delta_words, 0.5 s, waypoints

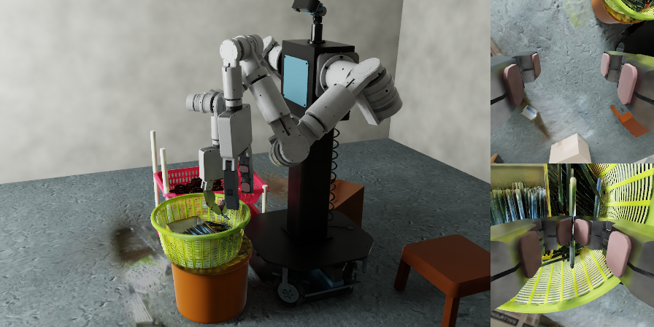R -103 842 1728, 0 100 1, 86 0 51, 14. L -14 600 1335, 5 100 1, 40 -3 92, 102. Camera 1273, 0 34 94, 100 0 0

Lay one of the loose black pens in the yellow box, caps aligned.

R left 99 down 33 near 66 tipnear 6 tipleft 8 close 1 L left 1 up 1 away 2 tipaway 0
